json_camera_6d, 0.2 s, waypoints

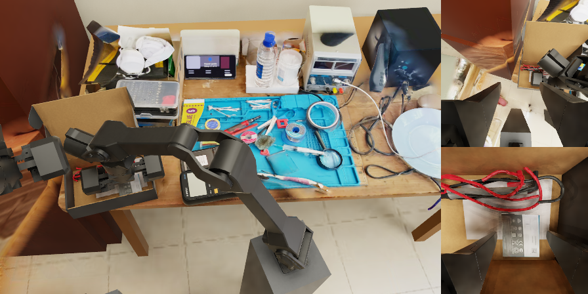R -232 89 930, -6 38 92, 96 -22 15, 69. L -346 36 627, -22 -5 97, 93 -31 20, 55. Camera 859, 0 -54 -84
{"right": {"position": [-0.232, 0.089, 0.930], "rotation": [-0.260, -0.901, 0.349, 0.964, -0.218, 0.154], "gripper": 0.069}, "left": {"position": [-0.346, 0.036, 0.627], "rotation": [-0.290, -0.950, -0.118, 0.931, -0.309, 0.196], "gripper": 0.055}}

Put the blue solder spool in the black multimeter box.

{"right": {"position": [-0.231, 0.089, 0.931], "rotation": [-0.265, -0.898, 0.351, 0.963, -0.225, 0.150], "gripper": 0.067}, "left": {"position": [-0.346, 0.036, 0.627], "rotation": [-0.290, -0.949, -0.119, 0.931, -0.309, 0.196], "gripper": 0.056}}
